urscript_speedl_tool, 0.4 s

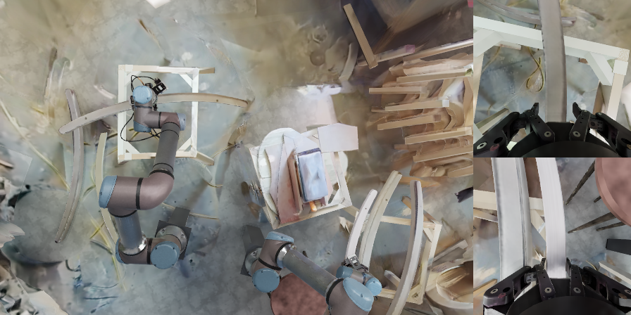R 699 1880 -722, 0 100 0, -99 0 11, 46. L -308 1863 134, 0 100 0, -17 0 99, 77. Camera 2285, 5 100 -8, 100 -5 0

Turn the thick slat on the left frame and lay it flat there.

speedl(in_tool([0.000, -0.001, -0.021, 0.01, 0.00, -0.01]), a=5) # right
rq_move(87) # right
speedl(in_tool([-0.002, -0.001, -0.004, 0.00, 0.00, 0.00]), a=5) # left
rq_move(146) # left
